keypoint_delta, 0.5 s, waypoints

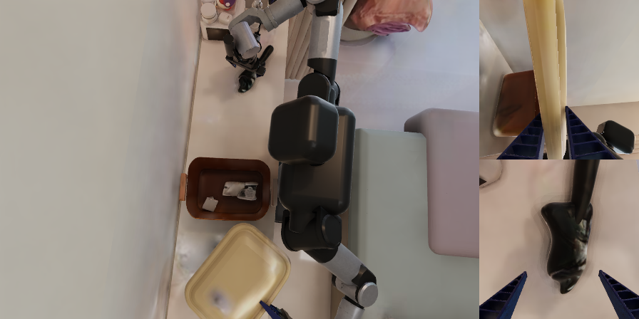R 29 1156 593, 8 99 15, 90 0 -43, 103. L 70 991 -292, -77 -7 63, 5 -100 -4, 27. Camera 1227, 0 98 17, 100 0 0

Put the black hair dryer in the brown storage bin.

R520504514505499514506499497 L500500500498527501501473498
